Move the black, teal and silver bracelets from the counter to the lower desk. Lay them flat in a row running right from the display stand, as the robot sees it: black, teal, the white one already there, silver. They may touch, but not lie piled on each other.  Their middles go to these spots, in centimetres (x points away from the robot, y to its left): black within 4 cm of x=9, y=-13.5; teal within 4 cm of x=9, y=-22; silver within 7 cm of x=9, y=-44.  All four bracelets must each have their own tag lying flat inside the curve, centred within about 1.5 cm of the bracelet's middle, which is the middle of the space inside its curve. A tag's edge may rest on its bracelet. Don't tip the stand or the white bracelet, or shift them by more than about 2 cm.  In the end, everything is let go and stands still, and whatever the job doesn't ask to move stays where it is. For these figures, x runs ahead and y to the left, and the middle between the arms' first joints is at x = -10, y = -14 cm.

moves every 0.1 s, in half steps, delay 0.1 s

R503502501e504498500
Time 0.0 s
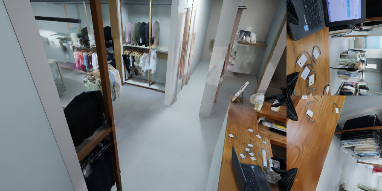C531 R818741602418557504505500600095e899753550 L741777458421527555557499582095e860722385

R509508505504498494500e513490499
R520518511506496487500e526480500
R530526516509494479500e539468500
R538534519511494474500e548458500
R542538520511490470500e556446499
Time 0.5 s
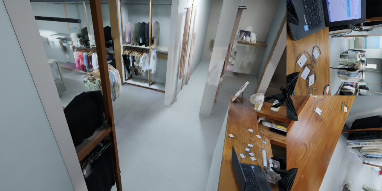C531 R823746605426567505500493600095e906747550 L741777458421527555557499582095e860722385

R547540520513486467500e559434502
R549538521514482466500e562422503
R549538519514478464500e559412506
R545540516514474464500e553402513
R538540513512470465500e545396516
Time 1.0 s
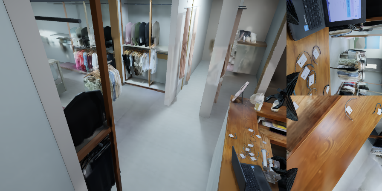C531 R833755611446584504479481596095e918728552 L741777458421527555557499582095e860722385

R533540506509466468500e535392523
R523538499506462472500e525390529
R518540491502462473500e512392534
R508542482499462477500e499396539
R500546472495462483500e489402541
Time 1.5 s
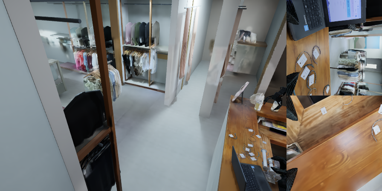C531 R836763610465594495444483581095e924703558 L741777458421527555557499582095e860722385

R496548463490462487500e479412545
R495548455487464490500e471422546
R492546447484466493500e467434546
R492542443481470497500e462446545
R489538442480476499500e462456544
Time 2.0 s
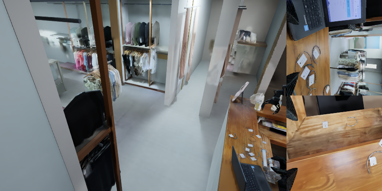C531 R832773598473593476421493560095e918685569 L741777458421527555557499582095e860722385

R492536443480480499500e462466539
R495532446481482501500e465476536
R496524452484486502500e469482530
R497518460486490502500e475488523
R497514471489492500500e481494518
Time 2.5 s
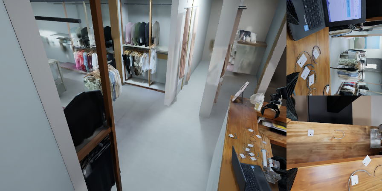C531 R829779585475587458413499549095e910679577 L741777458421527555557499582095e860722385

R500510483494496500500e487498512
R500504494e495498504
hold
hold
hold
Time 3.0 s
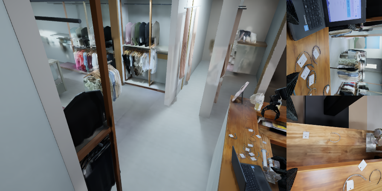C531 R829780583476586455412500547095e908679579 L741777458421527555557499582095e860722385

hold
R505526496500500500491
R510554492500498500491
R521586483499496496480
R524602479499496496483
R526612474497498499480
R527614476497500499487
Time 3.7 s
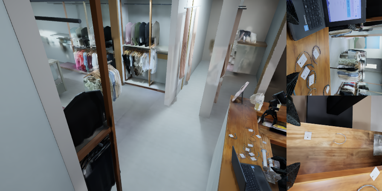C531 R832801581476587456411498546073e903685585 L741777458421527555557499582095e860722385

R531614475497502497491
R529614475497504497495
R527600476
R524586479499502496500
R514548488
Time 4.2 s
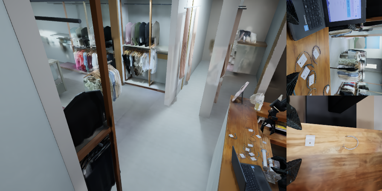C531 R837827577474586457413499549064e895695592 L741777458421527555557499582095e860722385

R511516491
R504502499
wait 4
R497522486
R489544472
R486552460
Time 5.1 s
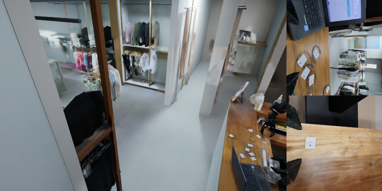C531 R837833574475587457413499549064e891700594 L741777458421527555557499582095e860722385

R484552461
R491540471
R495528483497496499500
R499520492
R498518494
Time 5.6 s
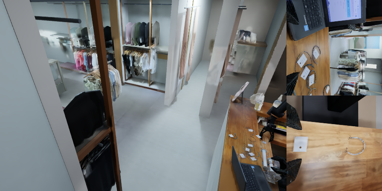C531 R834842569476586456412500547064e885707596 L741777458421527555557499582095e860722385

R499510496500500500464
R499504498500502500464
R499500498500502500472
R500502500500500500488
R502502506502500499494
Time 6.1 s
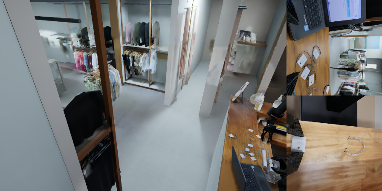C531 R834843568475586455412500548035e884708596 L741777458421527555557499582095e860722385

R501500504502500499494
R501500502502500499494
R501500504502500499504
hold
hold
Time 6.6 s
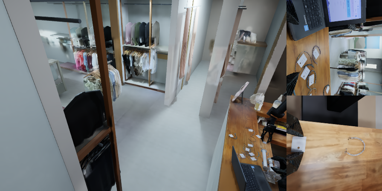C531 R834843568476586455412500548035e885707596 L741777458421527555557499582095e860722385

hold
R498476501
R497452499
R478448477
R464458454
R448472420
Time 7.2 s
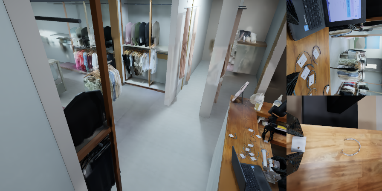C531 R833835564477587457412501548035e887704595 L741777458421527555557499582095e860722385

R438484404
R430488390495498504500
R431488388495496504500
R440500399
R446510410
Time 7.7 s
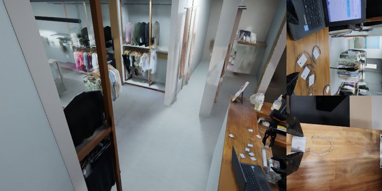C531 R819834541476587457412500548035e881709596 L741777458421527555557499582095e860722385

R469524444
R487530467
R497530488
R499522487
R501512491
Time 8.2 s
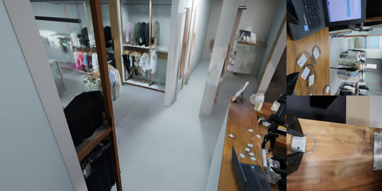C531 R814840534476587456412499547035e874717597 L741777458421527555557499582095e860722385

R501506493
R500502496499500498514
R500500496497500499508
R498500494498500501505
hold
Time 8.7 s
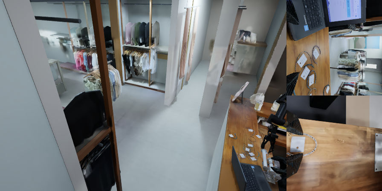C531 R814841534476586456412500547042e873718597 L741777458421527555557499582095e860722385

hold
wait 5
R501474502
R501448502
R494418511501504502500
R488400518
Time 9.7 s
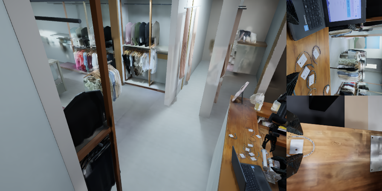C531 R815833533477586455412501548042e878712597 L741777458421527555557499582095e860722385

R487386522501504502500
R486380525501506504500
R485378528503506503500
R486378529503506503500
R469380536502508506500
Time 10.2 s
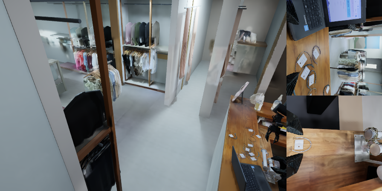C531 R814803537476586455414502551042e891697594 L741777458421527555557499582095e860722385

R462386544503508503500
R439402557506508504491
R420414565505508507491
R406436570504508505486
R395454572504508505490
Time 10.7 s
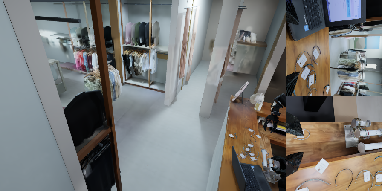C531 R801781550473586458418502558033e894692592 L741777458421527555557499582095e860722385

R404470560502506506488
R415480552501504504491
R453490528501502502494
R481492507
R498496501
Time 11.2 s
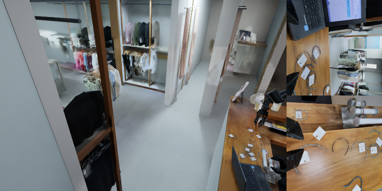C531 R785777559470586459420500560021e883696597 L741777458421527555557499582095e860722385

R497498503
R497498503
R497498503
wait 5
R491518489
R485538478
R486556465
R485562463
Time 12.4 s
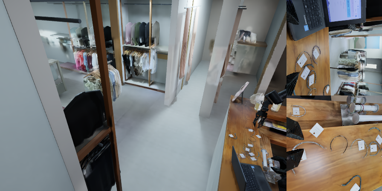C531 R781783557468586461421498561021e879698599 L741777458421527555557499582095e860722385

R490550470
R495538478
R497526488
R500522489
R501516493
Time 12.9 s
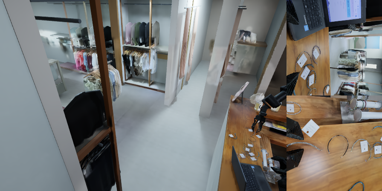C531 R779791553469586460420499561021e873702600 L741777458421527555557499582095e860722385

R505512496
R506506498499498498479
R505504496499500498479
R503504497499500498487
R503504497
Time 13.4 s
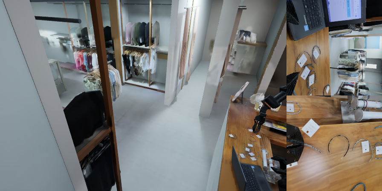C531 R779792552469586460420500560002e872702600 L741777458421527555557499582095e860722385

R503504497
R504504499
R507488501
R512472504
R512458508
R507452512
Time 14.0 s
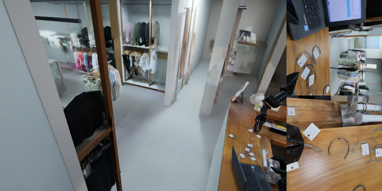C531 R782788552471586459420502560002e874701600 L741777458421527555557499582095e860722385

R501470508
R497486503
R498494501
R496496501
R496496501
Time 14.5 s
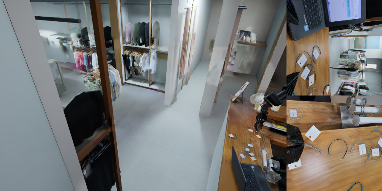C531 R782785553470586459420501560002e877699599 L741777458421527555557499582095e860722385

R496496501
R496496501
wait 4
R533498497500496500499
R565496495500492500499
R605500494499490498499
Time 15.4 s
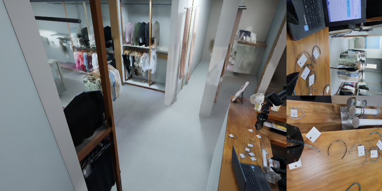C531 R787783553470586459418499557002e884696596 L741777458421527555557499582095e860722385

R628500491499488498499
R640512493500488496499
R640522495500490496499
R626554501498492494499
R611584507498494494499
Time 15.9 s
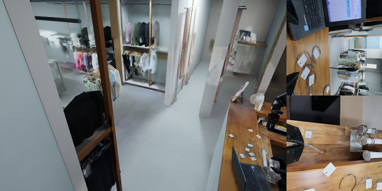C531 R817787552475586456411497545002e903687585 L741777458421527555557499582095e860722385

R578612512498498494499
R553626513497500493499
R532632509496500495499
R523634508
R523630508
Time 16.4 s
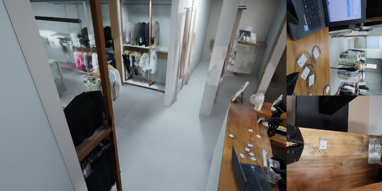C531 R828817557475586456411498545002e898693589 L741777458421527555557499582095e860722385

R521628509
R517602506
R515576500
R509550496
R508534493
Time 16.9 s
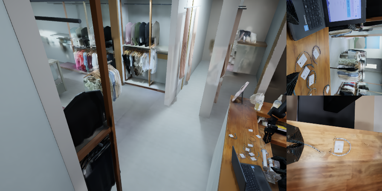C531 R830839559477586455411499545002e885706596 L741777458421527555557499582095e860722385

R508520493
R509512494
R507508497499500498523
R505504496499500498523
R505504496499500498519
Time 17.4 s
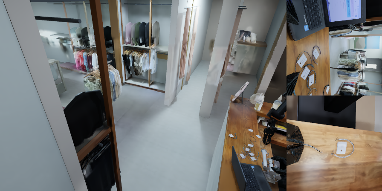C531 R830841559477586455410499545016e883708596 L741777458421527555557499582095e860722385

R505502496499500498508
R505502496
R505502496
R503502497
hold
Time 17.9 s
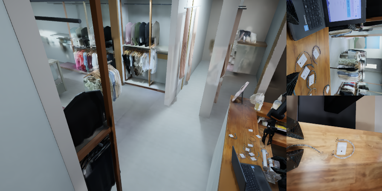C531 R830842559478586455410500545023e884707596 L741777458421527555557499582095e860722385

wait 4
R498472501
R497442499
R480408504
R469388504
R460372503502500506500
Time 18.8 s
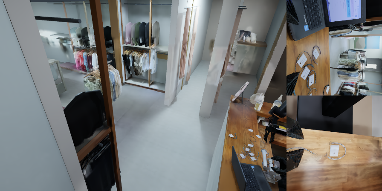C531 R830826556480586453410503544023e891699593 L741777458421527555557499582095e860722385

R460368501
R455368505
R451372507
R431382517504498505508
R415390524504498505508
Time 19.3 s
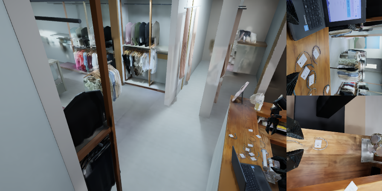C531 R820795556480586453410503544025e900689588 L741777458421527555557499582095e860722385

R393412535505498507515
R380430540504498505512
R372454547502498506520
R365468550502496506515
R382482545501498504519
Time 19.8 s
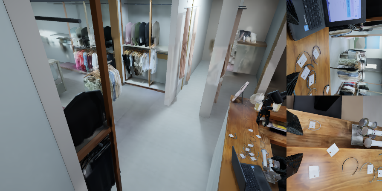C531 R793780566480586454410502543048e889694594 L741777458421527555557499582095e860722385

R392484537501498504513
R440490522501500502508
R473492509
R495496504
R495496504
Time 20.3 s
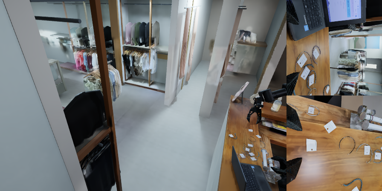C531 R780779570479586454410501543060e876699600 L741777458421527555557499582095e860722385

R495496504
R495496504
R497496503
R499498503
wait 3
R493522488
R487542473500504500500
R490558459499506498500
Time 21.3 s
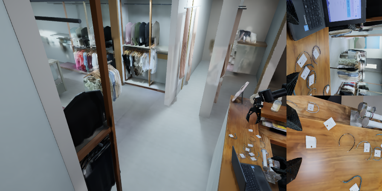C531 R777782570476586456411499545060e874700600 L741777458421527555557499582095e860722385

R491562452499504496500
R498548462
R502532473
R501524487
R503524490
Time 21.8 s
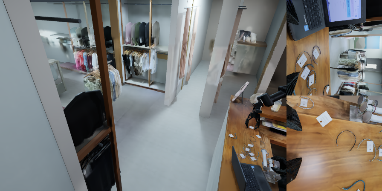C531 R775791563476586456412500547060e870703601 L741777458421527555557499582095e860722385

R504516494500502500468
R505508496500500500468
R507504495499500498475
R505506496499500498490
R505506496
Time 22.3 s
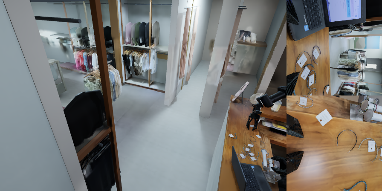C531 R775792563475586456412499547030e869704601 L741777458421527555557499582095e860722385

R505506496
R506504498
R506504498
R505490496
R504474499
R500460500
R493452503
